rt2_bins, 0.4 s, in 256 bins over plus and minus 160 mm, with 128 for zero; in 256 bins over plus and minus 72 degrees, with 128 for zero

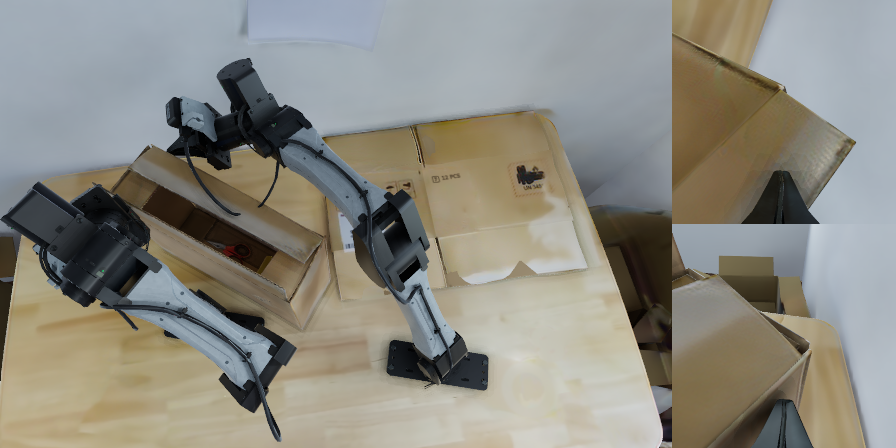R 261 307 270, -31 90 -30, 93 35 8, 0. L 120 340 334, 61 41 -68, 41 57 71, 0. Camera -99 -40 970, 36 6 -93, 16 -99 0

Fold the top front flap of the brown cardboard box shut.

0 126 129 128 128 127 129 255 128 128 128 128 128 127 255
